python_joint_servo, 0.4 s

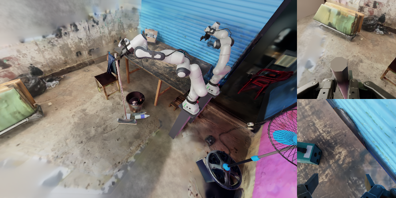R joints -16 25 -30 -79 24 127 -24, 629 -768 420, 42 -23 -88, -47 -88 1, 88. L joints 57 35 -26 -60 32 139 -22, 669 869 536, 51 58 -63, 74 -67 -1, 23. Camera -281 1294 1109, 47 -46 -75, -64 -77 8
right.servo_j([-0.283, 0.440, -0.531, -1.370, 0.410, 2.213, -0.411])
right.gripper.move(0.088)
left.servo_j([0.991, 0.604, -0.458, -1.044, 0.553, 2.426, -0.384])
left.gripper.move(0.023)

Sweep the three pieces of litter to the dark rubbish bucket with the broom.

left.servo_j([1.050, 0.259, -0.555, -1.482, 0.522, 2.532, -0.361])
left.gripper.move(0.000)
